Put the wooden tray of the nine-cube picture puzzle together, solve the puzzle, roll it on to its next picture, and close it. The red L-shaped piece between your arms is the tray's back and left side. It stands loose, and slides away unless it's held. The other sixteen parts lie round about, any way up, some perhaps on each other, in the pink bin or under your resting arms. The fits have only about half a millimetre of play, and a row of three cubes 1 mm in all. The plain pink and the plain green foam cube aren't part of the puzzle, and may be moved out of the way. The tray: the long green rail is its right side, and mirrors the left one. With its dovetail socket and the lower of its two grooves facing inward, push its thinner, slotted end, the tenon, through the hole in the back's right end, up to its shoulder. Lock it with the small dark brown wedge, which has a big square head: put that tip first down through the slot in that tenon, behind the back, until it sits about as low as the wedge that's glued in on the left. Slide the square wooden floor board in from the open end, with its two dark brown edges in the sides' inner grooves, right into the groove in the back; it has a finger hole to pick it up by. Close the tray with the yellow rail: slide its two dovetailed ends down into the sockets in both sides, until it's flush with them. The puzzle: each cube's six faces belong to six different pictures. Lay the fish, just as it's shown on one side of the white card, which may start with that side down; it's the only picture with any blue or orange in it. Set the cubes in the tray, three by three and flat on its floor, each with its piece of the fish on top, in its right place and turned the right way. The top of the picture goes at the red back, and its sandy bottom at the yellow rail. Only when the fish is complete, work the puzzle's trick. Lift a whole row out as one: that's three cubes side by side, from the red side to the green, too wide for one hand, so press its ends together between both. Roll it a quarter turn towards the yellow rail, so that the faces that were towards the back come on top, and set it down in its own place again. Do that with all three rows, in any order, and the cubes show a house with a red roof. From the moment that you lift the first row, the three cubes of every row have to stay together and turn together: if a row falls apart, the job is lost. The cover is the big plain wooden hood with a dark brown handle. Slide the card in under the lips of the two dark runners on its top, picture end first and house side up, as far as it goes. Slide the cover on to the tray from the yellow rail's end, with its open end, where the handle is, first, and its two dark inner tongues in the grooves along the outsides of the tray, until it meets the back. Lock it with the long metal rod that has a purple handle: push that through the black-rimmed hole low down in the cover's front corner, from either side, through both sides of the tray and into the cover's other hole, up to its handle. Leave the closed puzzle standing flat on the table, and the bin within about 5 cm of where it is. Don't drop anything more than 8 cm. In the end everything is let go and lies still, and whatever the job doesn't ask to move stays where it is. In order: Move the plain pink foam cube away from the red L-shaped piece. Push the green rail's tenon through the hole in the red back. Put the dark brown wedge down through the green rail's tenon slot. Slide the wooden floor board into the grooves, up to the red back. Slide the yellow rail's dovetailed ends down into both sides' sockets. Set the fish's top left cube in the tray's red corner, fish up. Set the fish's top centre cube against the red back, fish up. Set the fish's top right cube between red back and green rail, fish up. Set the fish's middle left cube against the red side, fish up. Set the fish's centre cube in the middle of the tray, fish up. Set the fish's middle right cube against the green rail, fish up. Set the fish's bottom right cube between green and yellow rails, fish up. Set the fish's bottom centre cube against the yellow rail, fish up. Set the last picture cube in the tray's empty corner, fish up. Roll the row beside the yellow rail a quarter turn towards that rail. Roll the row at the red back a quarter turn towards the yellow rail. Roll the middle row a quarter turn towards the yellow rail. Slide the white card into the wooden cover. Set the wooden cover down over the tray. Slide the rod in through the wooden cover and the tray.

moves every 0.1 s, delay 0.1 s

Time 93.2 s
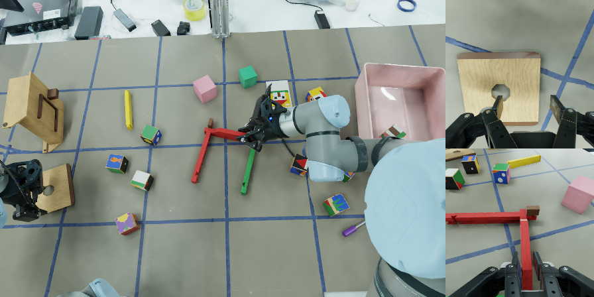C566 R503694347432570519527500596027 L362693296500600500533500406071

R497503501
hold
R502498500
R503497500
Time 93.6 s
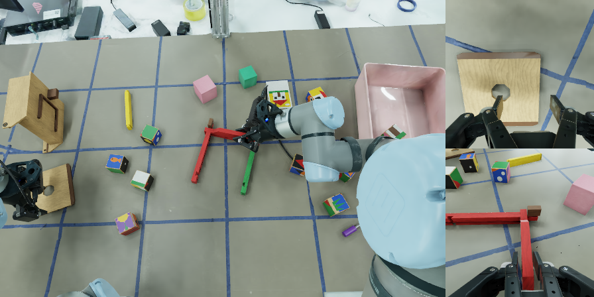C566 R502695347432570519527500596027 L362693296500600500533500406071

R503497500
R503497500
R503497499
R503497499
R503496499
R504496499
R504497499
R504497499
R504497499
R504497499
R504497499
R503496499
R503496500
R501497500
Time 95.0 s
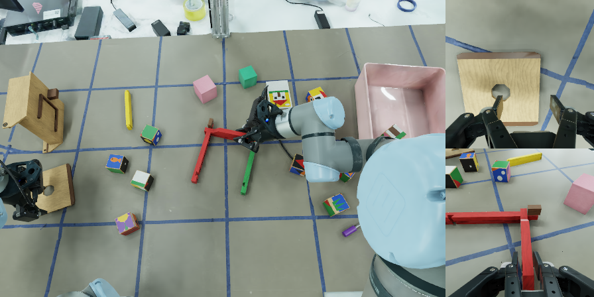C566 R503695347432571519526500596027 L362693296500600500533500406071

R501498500
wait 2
L499510500
L498527500
L498536500
L499532499
